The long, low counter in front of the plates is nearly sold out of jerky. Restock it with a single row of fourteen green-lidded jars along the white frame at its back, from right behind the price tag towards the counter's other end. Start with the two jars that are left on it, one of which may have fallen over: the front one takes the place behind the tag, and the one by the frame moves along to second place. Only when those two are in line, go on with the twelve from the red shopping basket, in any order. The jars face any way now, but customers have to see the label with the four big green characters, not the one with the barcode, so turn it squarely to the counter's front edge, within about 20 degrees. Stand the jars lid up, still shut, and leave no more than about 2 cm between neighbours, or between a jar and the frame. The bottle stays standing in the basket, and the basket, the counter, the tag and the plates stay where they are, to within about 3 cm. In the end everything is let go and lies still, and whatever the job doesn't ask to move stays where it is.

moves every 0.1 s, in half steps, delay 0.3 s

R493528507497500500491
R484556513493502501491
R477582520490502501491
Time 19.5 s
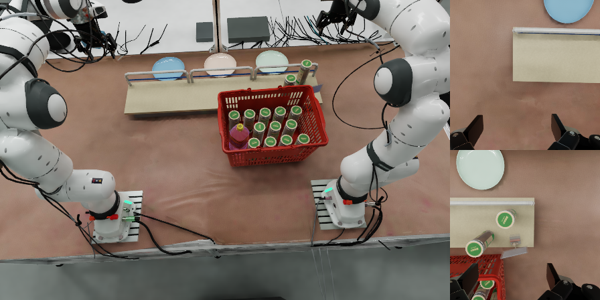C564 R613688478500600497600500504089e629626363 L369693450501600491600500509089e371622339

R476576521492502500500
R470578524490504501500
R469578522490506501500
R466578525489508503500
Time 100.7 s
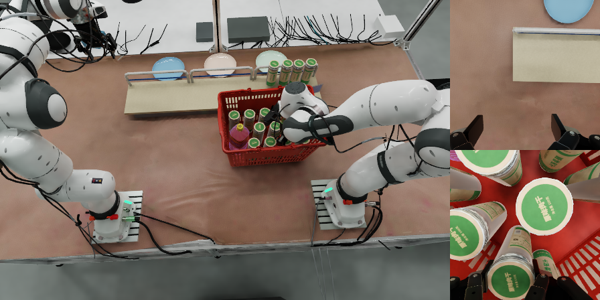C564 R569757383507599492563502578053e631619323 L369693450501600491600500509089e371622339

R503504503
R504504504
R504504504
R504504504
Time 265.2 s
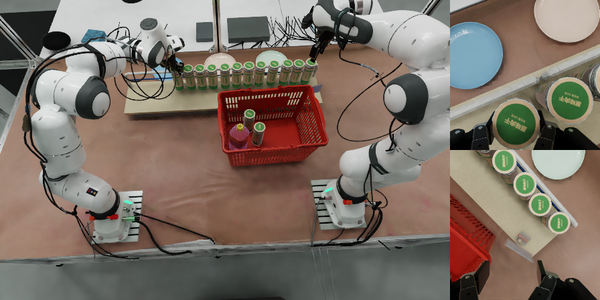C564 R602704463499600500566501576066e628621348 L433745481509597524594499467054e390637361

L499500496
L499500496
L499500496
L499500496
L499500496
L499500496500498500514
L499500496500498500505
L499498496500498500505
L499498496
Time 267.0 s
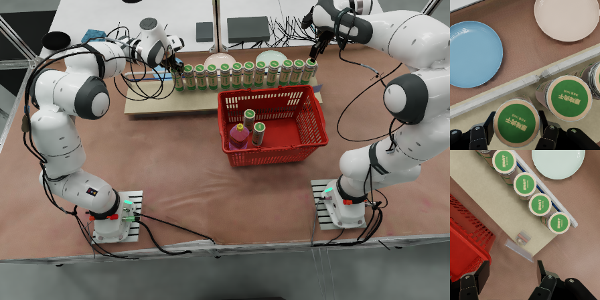C564 R602704463499600500566501576066e628621348 L433744480509597524594499467058e390636361

L510428496499494499500
L518410487496490499500
L550402468493478496521
L578402451492470494521
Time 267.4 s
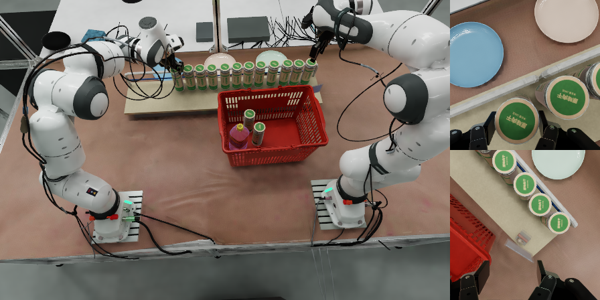C564 R602704463499600500566501576066e628621348 L433741480509597524595499468058e390635360

L592422442490468493521
L591442444492470494509
L582460449490470496500
L557476469492478497500
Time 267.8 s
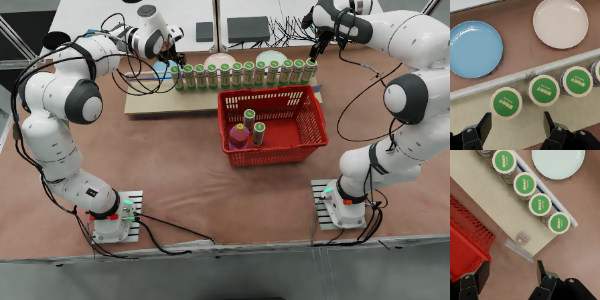C564 R602704463499600500566501576066e628621348 L439727474509597522598495479075e389631354

L555482473493478499500
L561482471493476496500
L571478461493472496500
L562480466494478497500
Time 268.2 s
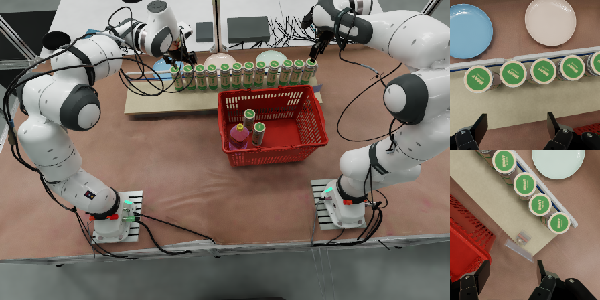C564 R602704463499600500566501576066e628621348 L450721465510598519599491493080e391629349

L565480464493478499500
L567482462492476497500
L574482458492474497500
L561486471494480497500
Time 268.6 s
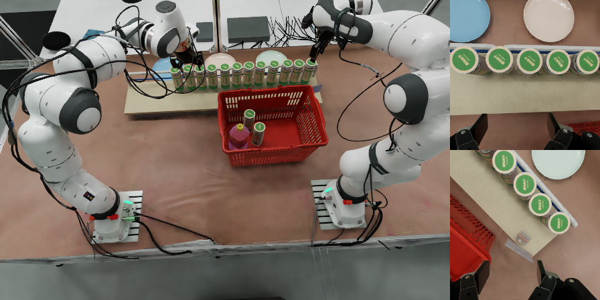C564 R602704463499600500566501576066e628621348 L460719458510598517599489507080e393629348

L565488466494478497500
L567490465492476497500
L577492458492472497500
L565492469493480499500
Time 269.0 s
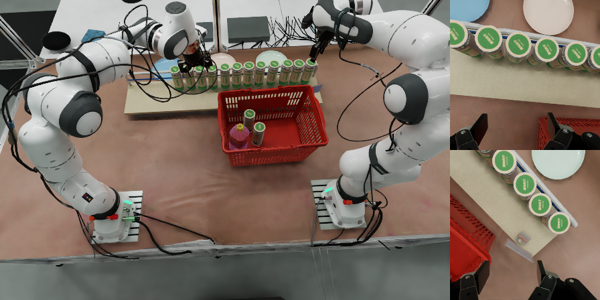C564 R602704463499600500566501576066e628621348 L469717452510598514597487518080e394629346

L569496468493478499500
L572500468492476497500
L582504464492472497500
L572506473492478497500
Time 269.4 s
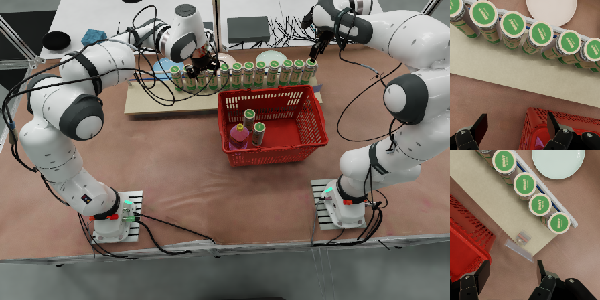C564 R602704463499600500566501576066e628621348 L479715443510599512594487532080e396629345

L578510473493478499500
L581514474492476497500
L589516468490472499500
L575516476492478500500
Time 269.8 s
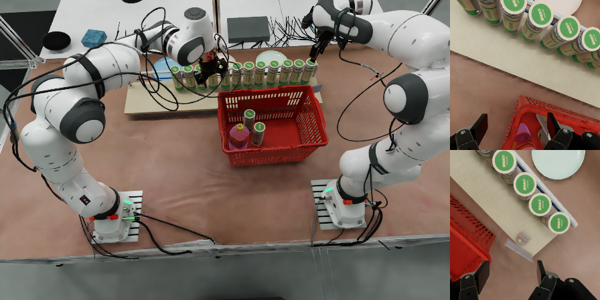C564 R602704463499600500566501576066e628621348 L487714435510599510589486544080e399629344

L579518475492478500500
L581520474492476500500
L589522468490474499500
L575520476493478499500
